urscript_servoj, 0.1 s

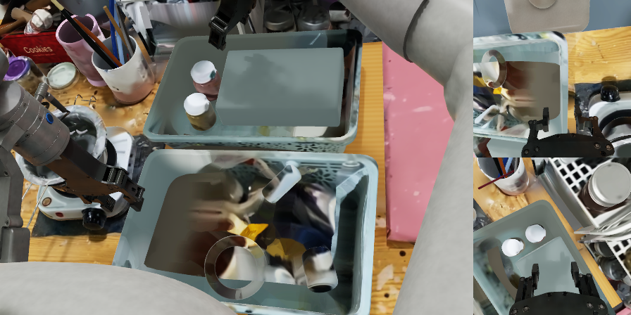R joints 82 13 -81 -59 48 63 35, 564 47 126, 21 36 -91, 89 -46 2, 49. L joints -114 56 123 -125 6 -28 -58, 286 156 101, 0 -21 -98, 1 98 -21, 40. Camera 8 -195 688, 49 28 -82, 17 -96 -23
servoj([1.4374, 0.2288, -1.4125, -1.0341, 0.8431, 1.0932, 0.6157]) # right
rq_move(78) # right
servoj([-1.9963, 0.9839, 2.1527, -2.1864, 0.0983, -0.4864, -1.0046]) # left
rq_move(110) # left

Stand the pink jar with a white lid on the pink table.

servoj([1.3368, 0.0764, -1.2835, -0.9606, 0.8814, 1.1418, 0.4008]) # right
rq_move(80) # right
rq_move(112) # left
